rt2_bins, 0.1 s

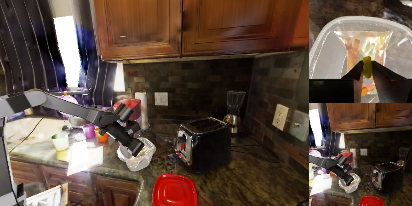R 417 91 87, 59 8 -81, 13 -99 0, 9. Camera 223 -399 449, 51 82 -26, 85 -53 -3

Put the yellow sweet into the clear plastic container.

0 128 128 127 128 128 128 184
